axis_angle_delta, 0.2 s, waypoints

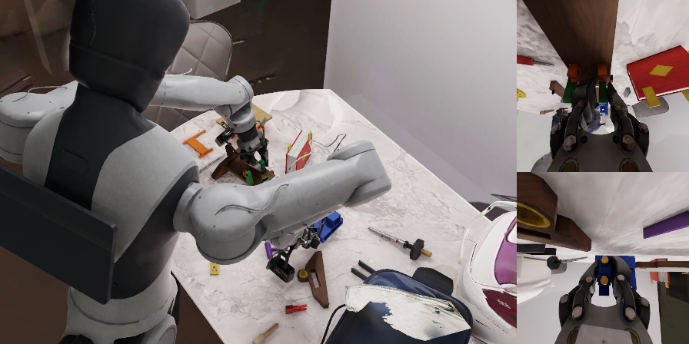R 376 -264 41, 60 -17 -78, 26 97 -2, 19. L 516 -28 74, 5 -35 -93, 96 -25 15, 13. Camera -613 -669 1398, 60 35 -72, 50 -87 0

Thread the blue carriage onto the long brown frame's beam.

right position: 0.1 0.1 0.0; rotation: -0.97 0.25 -0.01 0.2; gripper: 0.0
left position: 0.1 0.0 -0.1; rotation: 0.90 -0.30 0.31 0.2; gripper: 0.0
